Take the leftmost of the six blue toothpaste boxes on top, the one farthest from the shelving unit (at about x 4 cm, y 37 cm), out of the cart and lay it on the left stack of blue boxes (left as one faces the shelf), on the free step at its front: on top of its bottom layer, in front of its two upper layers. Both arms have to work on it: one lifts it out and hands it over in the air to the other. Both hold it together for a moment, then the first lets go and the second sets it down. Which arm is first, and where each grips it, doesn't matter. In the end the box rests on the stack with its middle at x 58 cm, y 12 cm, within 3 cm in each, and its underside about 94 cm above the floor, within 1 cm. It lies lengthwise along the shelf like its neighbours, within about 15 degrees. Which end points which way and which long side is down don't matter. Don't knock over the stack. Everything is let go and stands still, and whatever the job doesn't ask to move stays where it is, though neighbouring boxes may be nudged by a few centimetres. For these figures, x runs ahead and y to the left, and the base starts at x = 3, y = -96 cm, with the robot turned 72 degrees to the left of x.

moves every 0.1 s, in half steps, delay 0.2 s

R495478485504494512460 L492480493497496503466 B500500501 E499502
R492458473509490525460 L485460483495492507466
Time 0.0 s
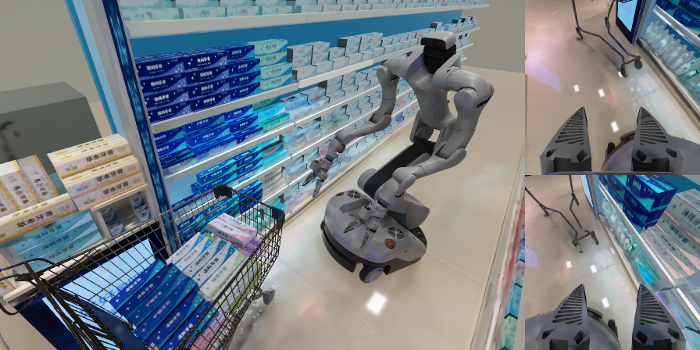C534 R574759580455588482462500593119e686652614 L616759476455587482462499592119e729652509 E500527

R489430452516482541465 L473428470492486510484
R487410441519478553491 L467404459488482513500
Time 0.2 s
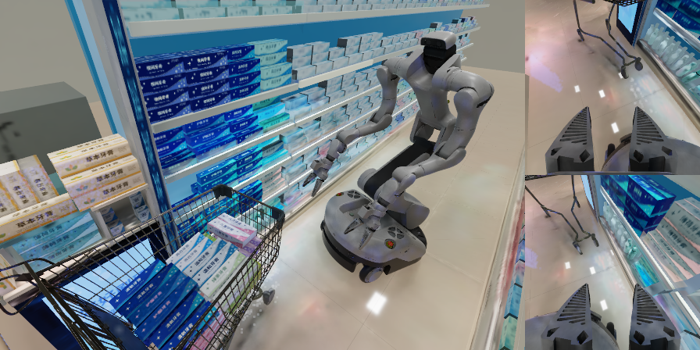C534 R573756578451585482460496592088e688651615 L615757475454586480460500592091e729652510 E500527

R488400435522474558500 L460386456487478516500
R487400436522474558500 L464384455487478516500
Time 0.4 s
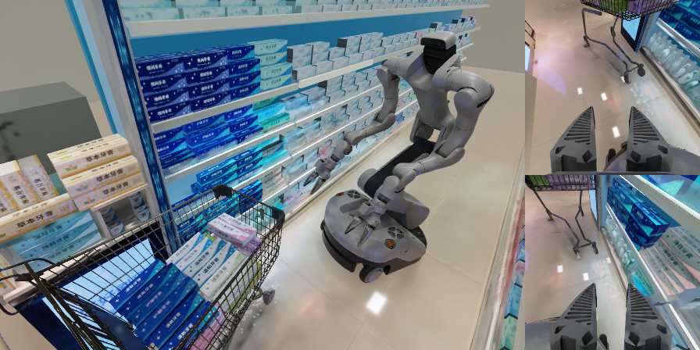C534 R571748573438577484456483588068e694650616 L612749471452584475455501589084e729652513 E500527

R486396434523474561500 L464380455487478516500
R487396432523474561500 L464378455487478516500
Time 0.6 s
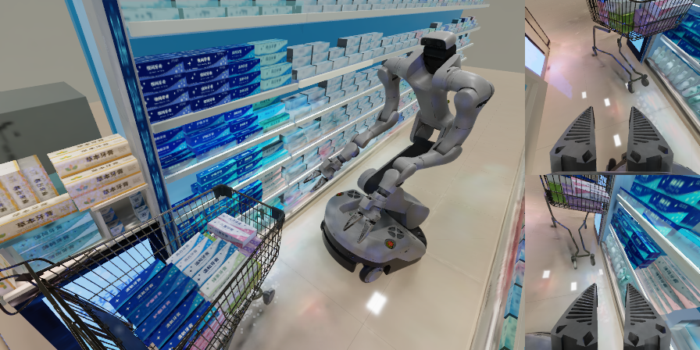C534 R569737565425564483453467582066e700648619 L608737466449580467449503586084e728652517 E500527

R488394428521474560500 L463376457487480516500e479502515
R482388426523474561500 L463374457487480516500e474502505
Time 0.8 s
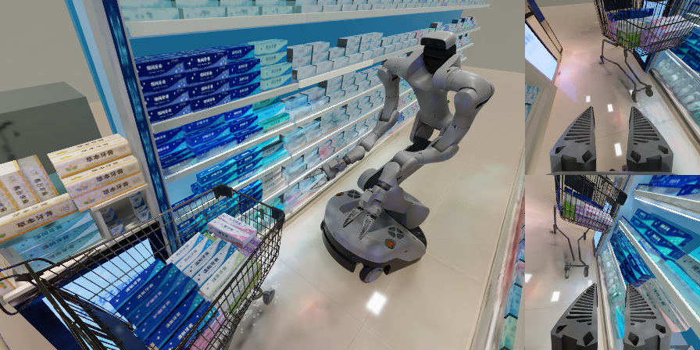C534 R567726559414547480455450574066e701648622 L604725461448575459442504581084e727652521 E500527

R484384422523472561500 L467372454487480516500
R484380422523472561500 L468370457489480517500
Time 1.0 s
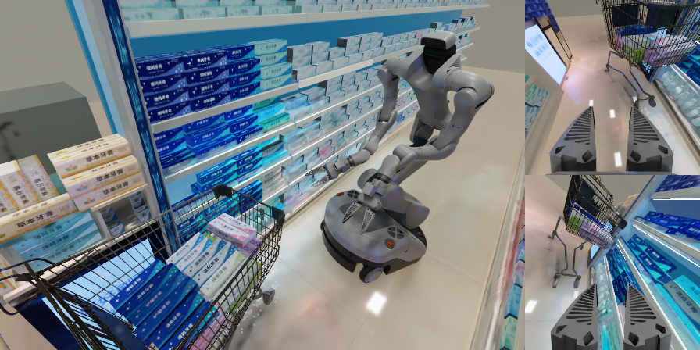C534 R566715551408530475461435566066e700648624 L601713457447570452436505576084e724652523 E500527

R486380423522474558500 L470368458487482516500
R486380423520476558500 L472368458487482516500e453502489
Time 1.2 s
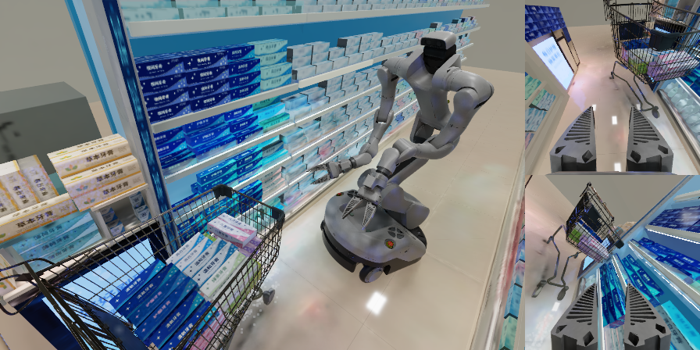C534 R565703543406512468471423556066e696650625 L598700452447565445430504572084e721652524 E500527

R490378423520476558500 L475370460490482515500e450502480
R492376423521476556500 L478372459488484513500
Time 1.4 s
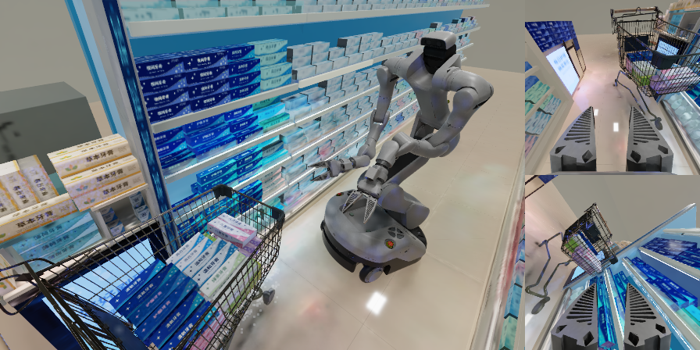C534 R564691535409496460483414548066e690651626 L596688448448559439426504567084e716652525 E500527

R494376424519476553500 L479386466491486511500
R492376428519478553500 L483402472493488512500
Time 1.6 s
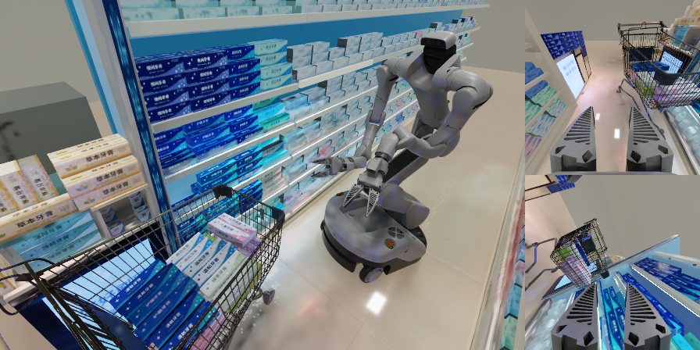C534 R564679527415481451497409541066e684652626 L594675444450555433421503562084e711653523 E500527

R496376429518480552500 L489430480494492509500e470498484
R499376428518480552500 L493452486496494505500e480498481
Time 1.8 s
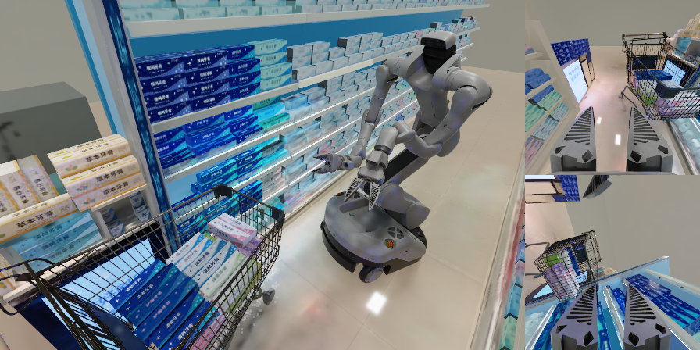C534 R564667519424470442511407535066e677653627 L592665440451551429418502558084e706652523 E500527

R501378427519480549500 L497472492
R501378429517480548500 L496486499
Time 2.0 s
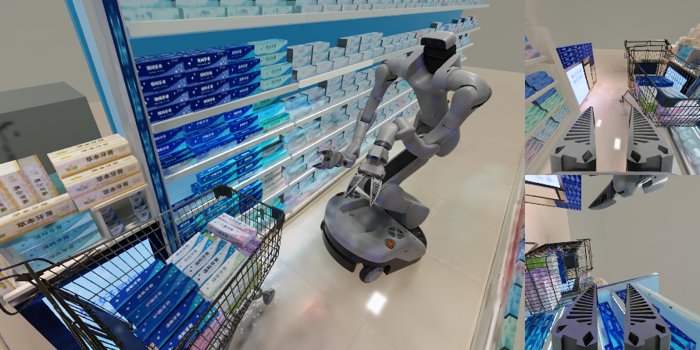C534 R564655512435461435525408530066e670653628 L591659439452548427417500555084e703652522 E500527

R504392437514482540500 L497496501
R503406445512484535500
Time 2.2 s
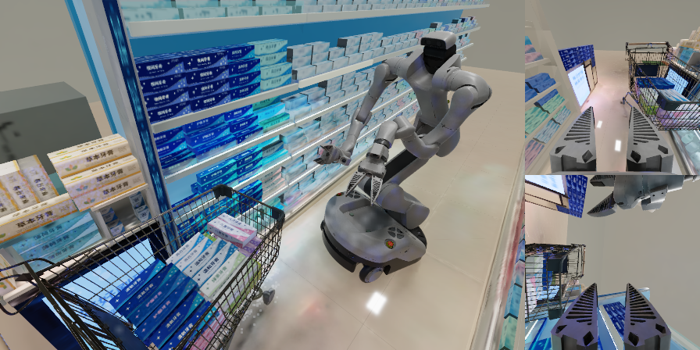C534 R564643505447456428539412526066e662652629 L591657438452548426416500555084e702652521 E500527

R506430457508488527500
R502448468507492520500
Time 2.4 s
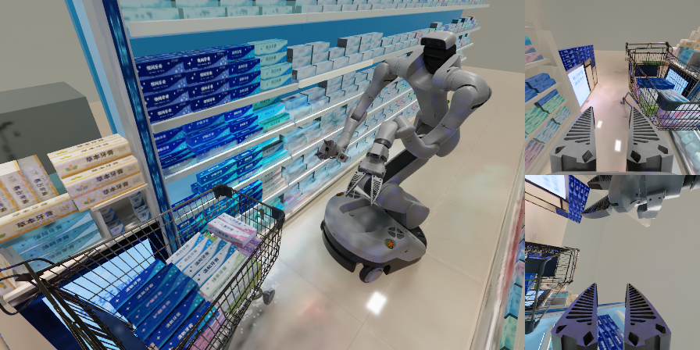C534 R565633499457452423549416525066e654651629 L591657438452548426416500555084e702652521 E500527

R503476482504494510500
R503492493
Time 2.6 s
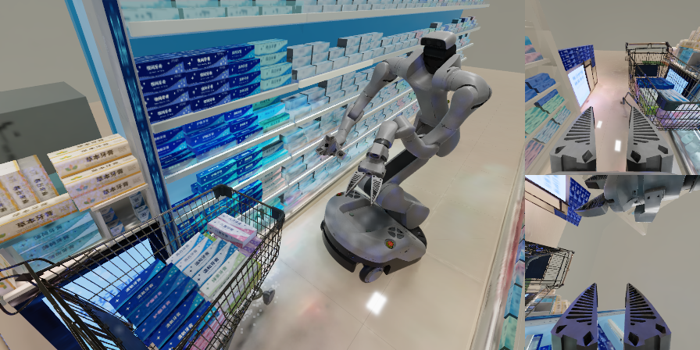C534 R565627496464451421555420524066e649650628 L591657438452548426416500555084e702652521 E500527

R506502496
R505502498
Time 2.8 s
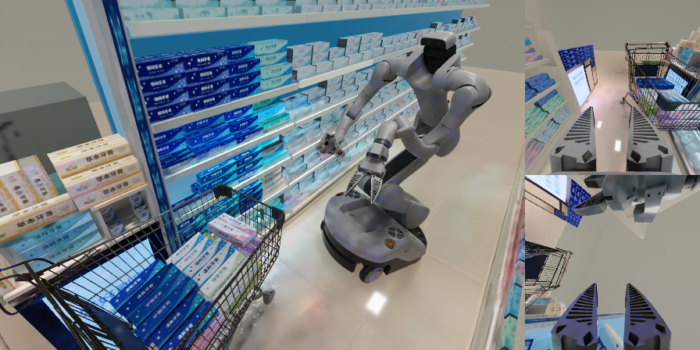C534 R565624494466451420557421524066e647649628 L591657438452547426416500555084e702652520 E500527

R505500498
hold
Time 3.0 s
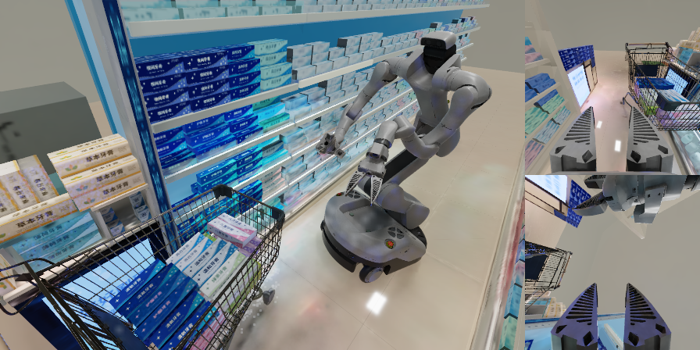C534 R565624494467451419557421524066e647649628 L591657438452547426416500555084e702652520 E500527

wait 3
B505502498
B509504497
B514506495
B517508495
B519509495
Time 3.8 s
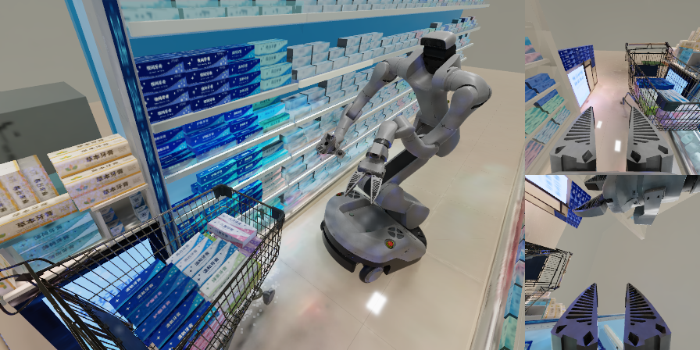C534 R565624494467451419557421524066e646649628 L590657438452547426416500555084e701652520 E500527

B519510494
B520510494
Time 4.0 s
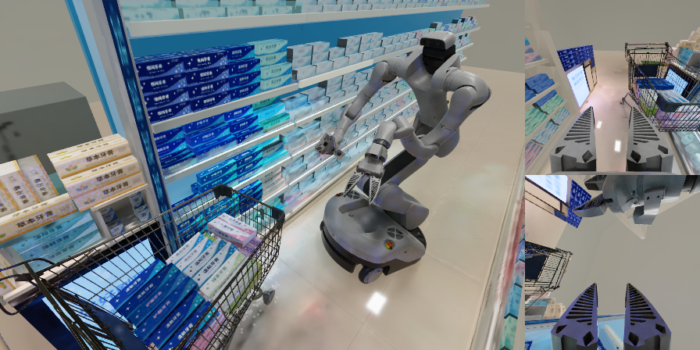C534 R563624493467451419557421524066e645649626 L589657437452547426417500555084e700652519 E500527

B520510494
B520510493
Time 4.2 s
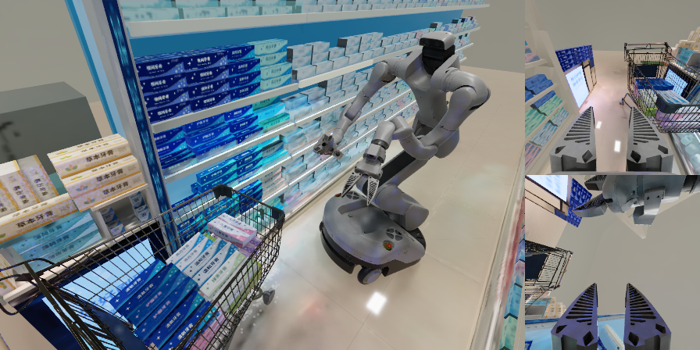C534 R561624492466451420557421524066e644649625 L586657436451547427417500556084e698652517 E500527

B520510493
B519510493
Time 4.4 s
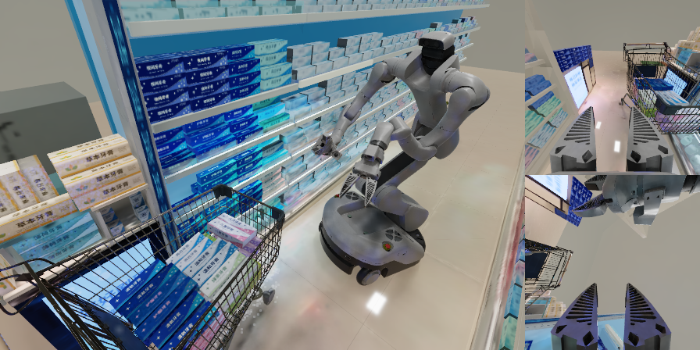C534 R559624491466451420557421524066e642649623 L584657434451547427417500556084e696652515 E500527

B519510494
B519510494
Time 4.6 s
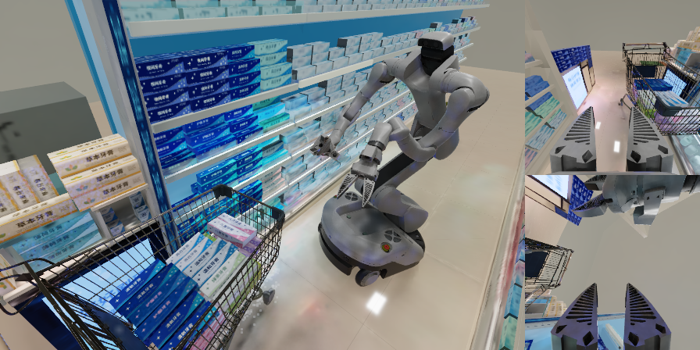C534 R557624490465451420557421523066e641649622 L581657433450547427418500557084e694652513 E500527

B519510494
B519510494
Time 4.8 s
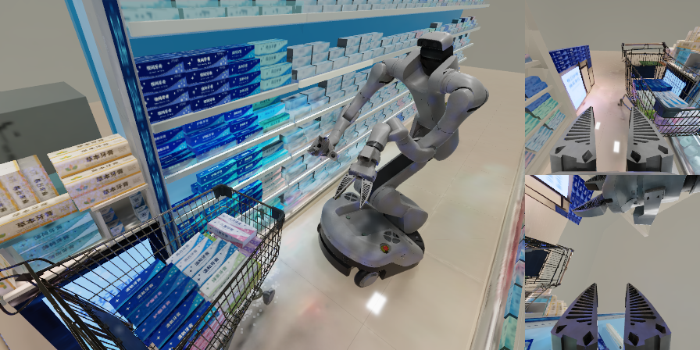C534 R554624489465451420557421523066e640649621 L579657432450547428418500557084e692652511 E500527

B520510494
B520510494
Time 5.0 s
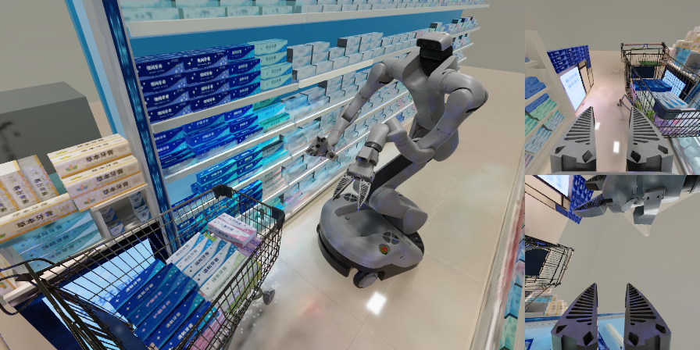C534 R552624488464451420558421522066e639649619 L576657431449547428418500558084e690652510 E500527

B520510493
B520510493
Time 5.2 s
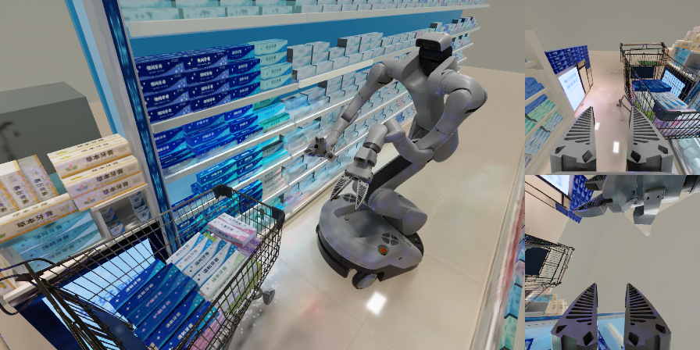C534 R550624487464451421558421522066e637649618 L574657430449547428419500558084e688652508 E500527

B519510493
B519510494
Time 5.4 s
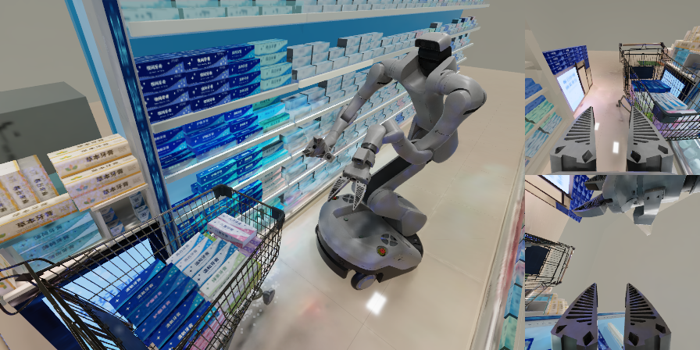C534 R548624486463451421558421522066e636649616 L571657429449547429419500559084e686652506 E500527

B519510494
B519510494
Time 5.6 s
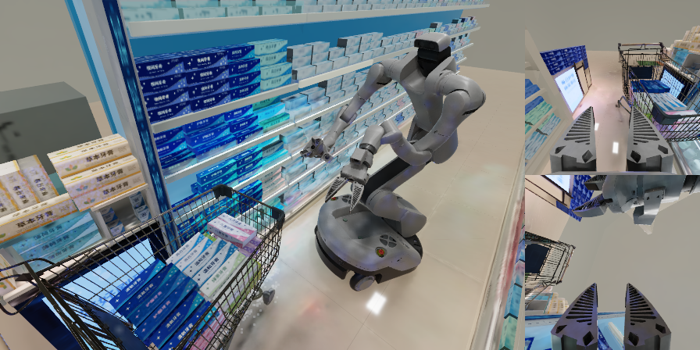C534 R546624485463451421558421521066e635649615 L569657428448547429419500559084e684652504 E500527

B519510494
B519510494
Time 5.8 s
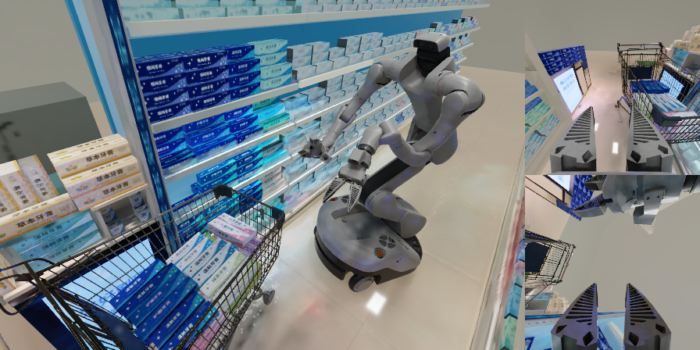C534 R544624484462451421558421521066e633649613 L566657427448547429420500560084e682652503 E500527

B519510494
B520510493
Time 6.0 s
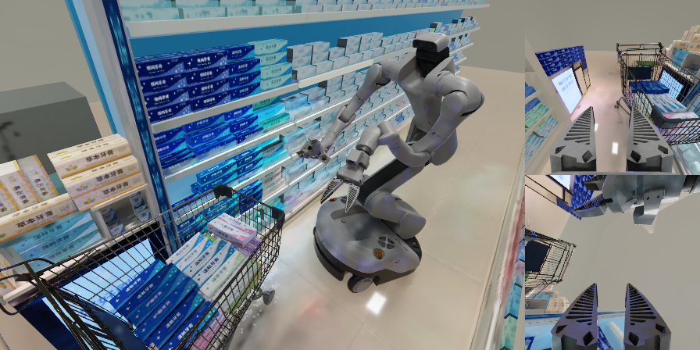C534 R542624483462451422558421521066e632649612 L564657426447547430420500560084e680652501 E500527

B520510493
B520510494
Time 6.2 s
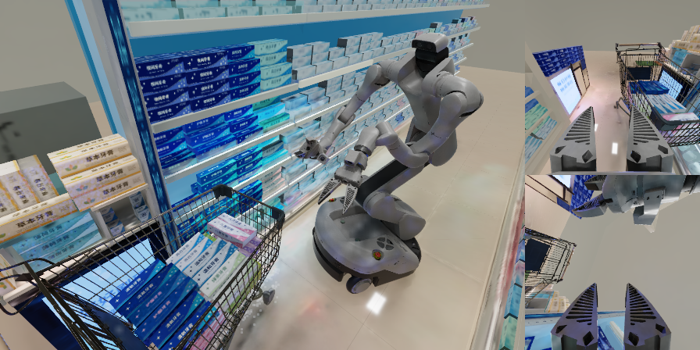C534 R539624482461451422558421520066e630649610 L561657425447547430421500561084e677652499 E500527

B520510494
B519510494
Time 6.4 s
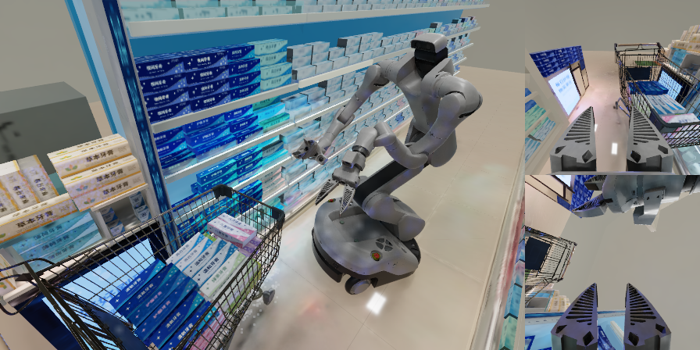C534 R537624482461451422558421520066e629649609 L559657424446547430421500561084e676652498 E500527

B519510494
B519510493
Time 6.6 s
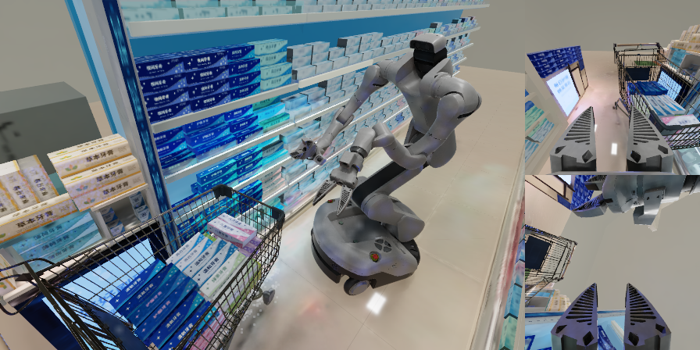C534 R535624481460451422559421520066e628649608 L556657423446547431421500562084e674652496 E500527

B519510493
B519510494
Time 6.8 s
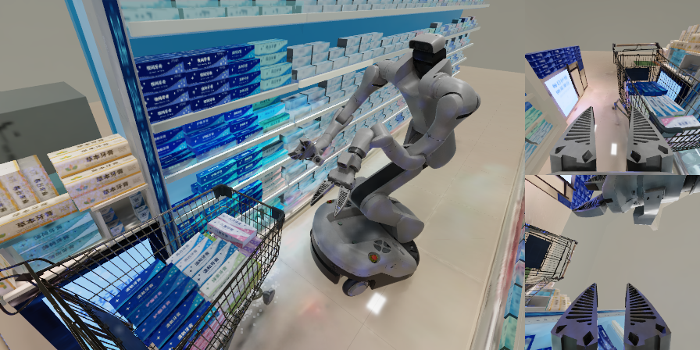C534 R533624480460451423559421519066e626649606 L554657422446547431422500562084e671652494 E500527

B519510494
B519510494
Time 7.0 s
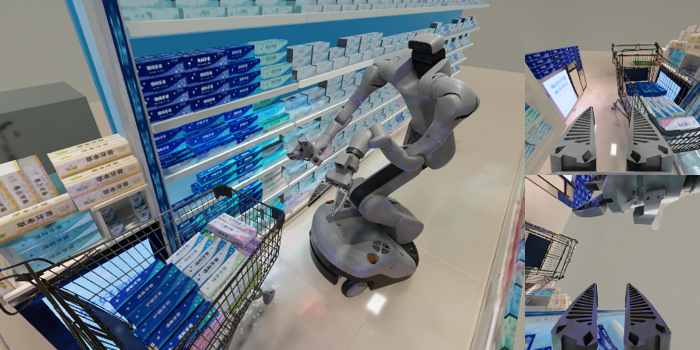C534 R531624479459451423559421519066e625649605 L551657421445547431422500563084e669652493 E500527

B519510493
B520510493
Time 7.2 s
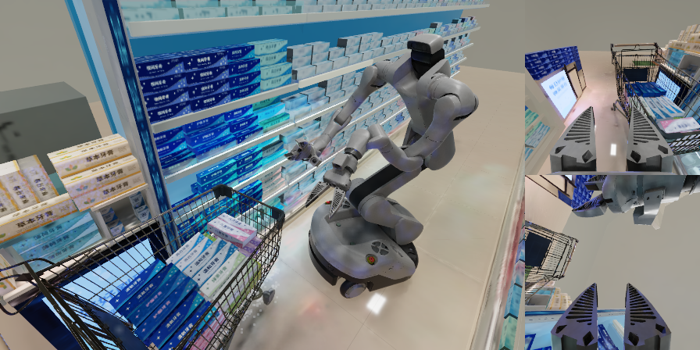C534 R529624478459451423559421519066e624649604 L549657420445547432422500563084e667652491 E500527

B520511494
B520511494
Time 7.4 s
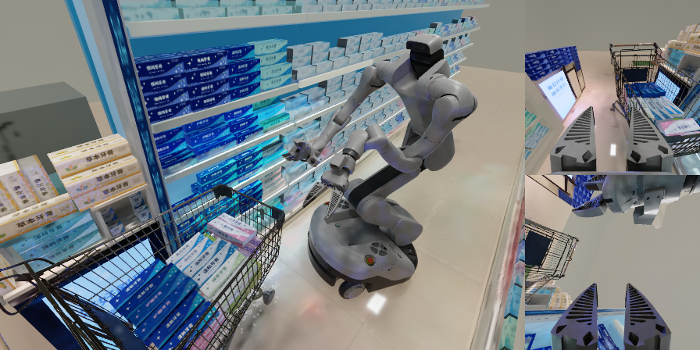C534 R526624478458451423559421518066e622649602 L545657419444547432423500564084e665652489 E500527

B520511494
B519510494
